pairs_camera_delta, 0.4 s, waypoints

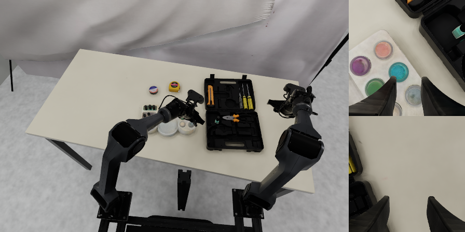R 505 -21 965, 19 19 96, 89 38 -25, 40. L 87 -4 996, 31 13 94, 78 54 -33, 25. Camera 962, -2 -51 -86

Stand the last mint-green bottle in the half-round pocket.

R: position x=+0 y=+0 z=+0 grip=+1 | L: position x=+120 y=-5 z=+20 rotation rx=+2.3 ry=+12.8 rz=+17.8 grip=+1
